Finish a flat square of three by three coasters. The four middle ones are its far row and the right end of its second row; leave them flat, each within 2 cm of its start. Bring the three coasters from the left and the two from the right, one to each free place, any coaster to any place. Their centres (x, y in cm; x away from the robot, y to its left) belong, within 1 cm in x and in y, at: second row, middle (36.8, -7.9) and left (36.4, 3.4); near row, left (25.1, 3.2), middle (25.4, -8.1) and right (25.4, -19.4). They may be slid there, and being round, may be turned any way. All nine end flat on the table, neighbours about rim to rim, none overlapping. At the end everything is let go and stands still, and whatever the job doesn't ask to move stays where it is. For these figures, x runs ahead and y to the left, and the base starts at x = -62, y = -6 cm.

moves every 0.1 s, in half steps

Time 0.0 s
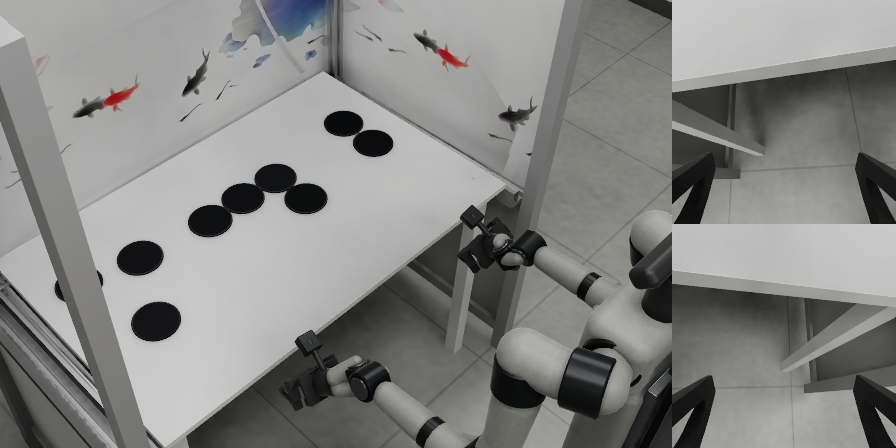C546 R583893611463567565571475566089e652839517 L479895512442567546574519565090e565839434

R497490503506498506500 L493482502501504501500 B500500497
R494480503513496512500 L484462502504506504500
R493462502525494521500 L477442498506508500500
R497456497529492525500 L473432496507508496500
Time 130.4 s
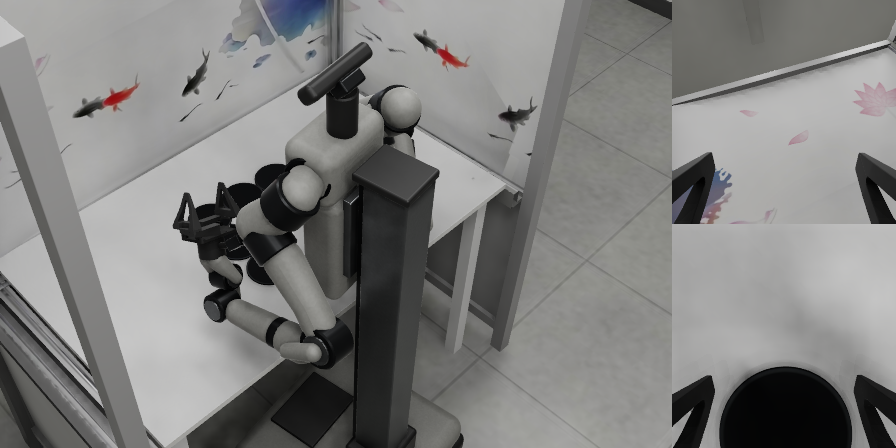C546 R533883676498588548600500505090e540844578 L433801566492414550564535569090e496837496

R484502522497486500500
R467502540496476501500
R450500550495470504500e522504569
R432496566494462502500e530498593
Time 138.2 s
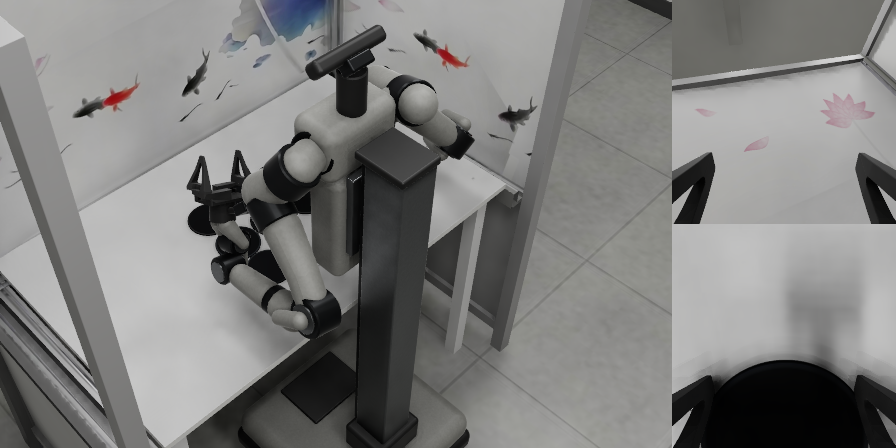C546 R518893712481595525577498564090e569831637 L439801592500414551573534559090e490837513

R525516455494498500500
R524514456494498500500
R524508456493498499500
R521504459493498499500
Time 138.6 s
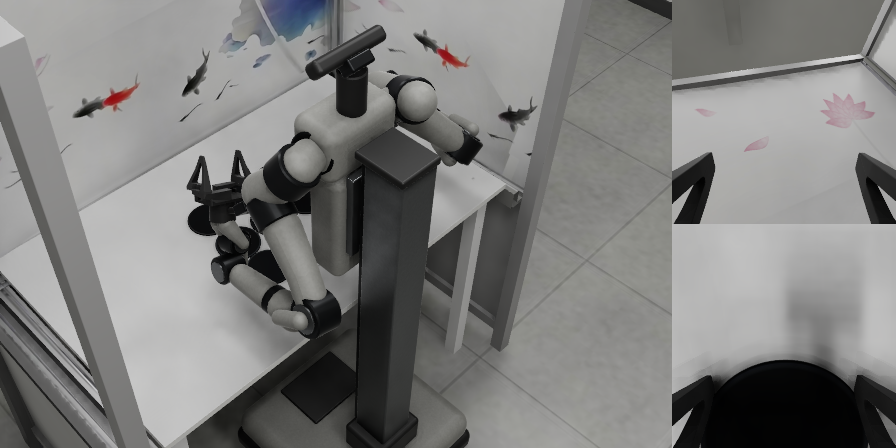C546 R522893707482595524576498564090e573831633 L439801592500414551573534559090e490837513

R510490476
R497480489
R483466506503498506500
R476454516510498510500
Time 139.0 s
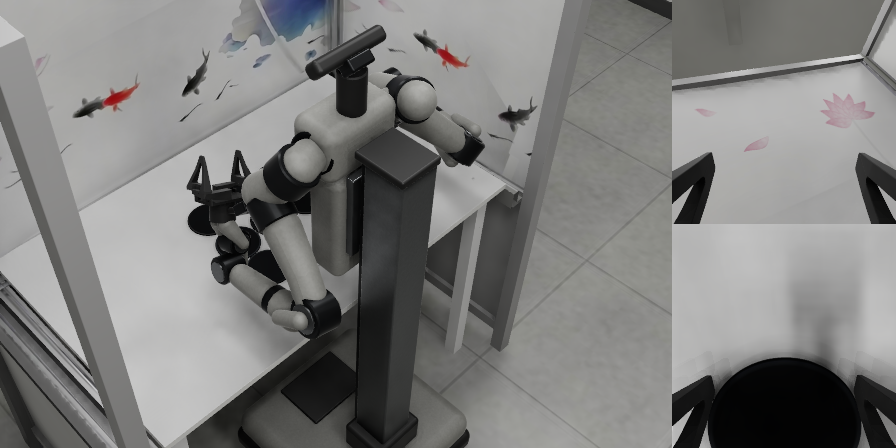C546 R523889706482596523576499565090e574830631 L439801592500414551573534559090e490837513

R485456510513500513500
R490464499510500513500
R494486489503498508500e515496484
R491500489e511494494
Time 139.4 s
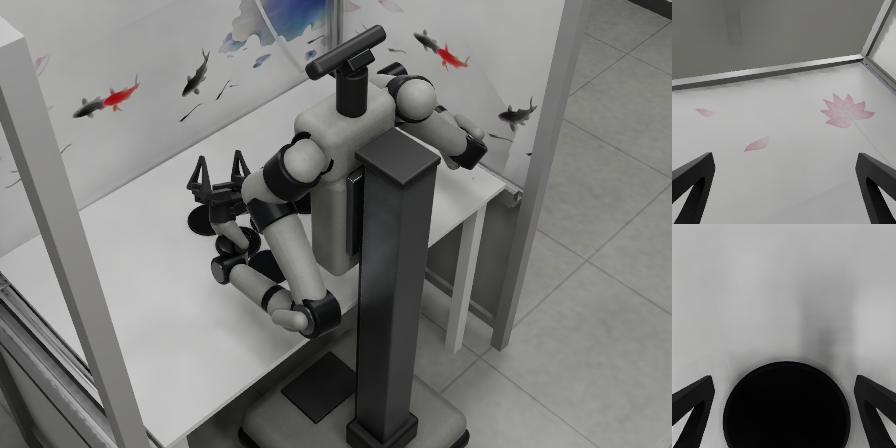C546 R521883706476593528576500565090e575830629 L439801592500414551573534559090e490837513

R496500496
hold
hold
hold
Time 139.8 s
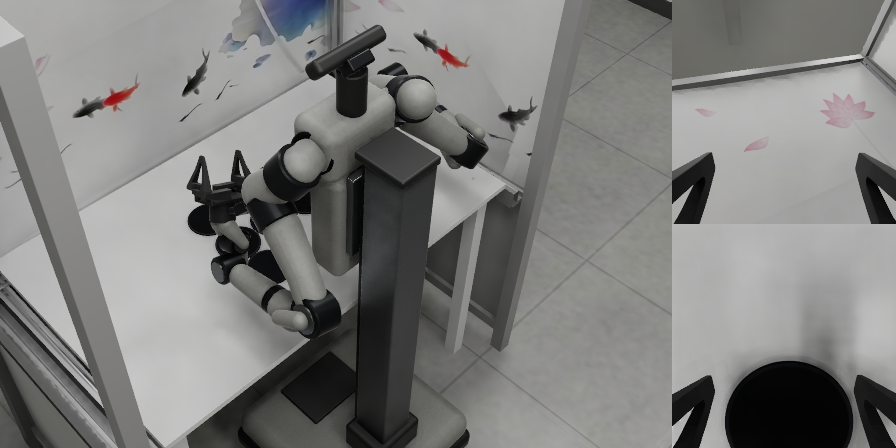C546 R521883706476593527576500565090e575830629 L439801592500414551573534559090e490837513

hold
hold
hold
R489496511510500504500
R480496523517500508500
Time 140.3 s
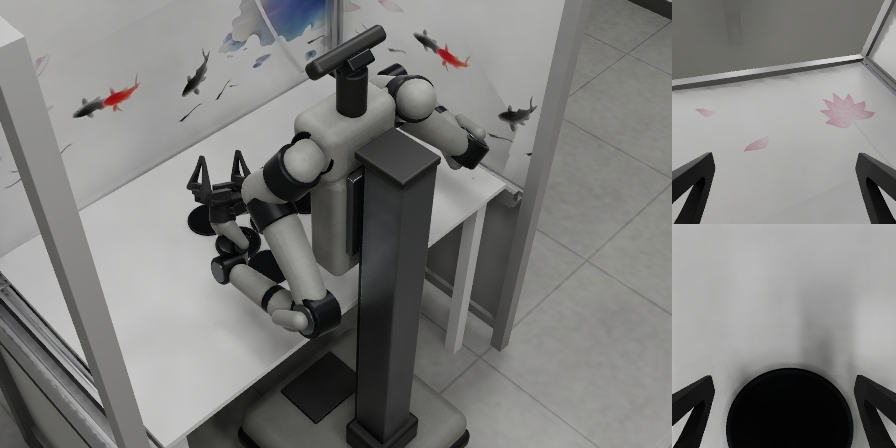C546 R519882708474591532576499565090e576830629 L439801592500414551573534559090e490837513

R468490533526500514500
R458484537531498520500
R445476539538496524500
R441470540544494526500
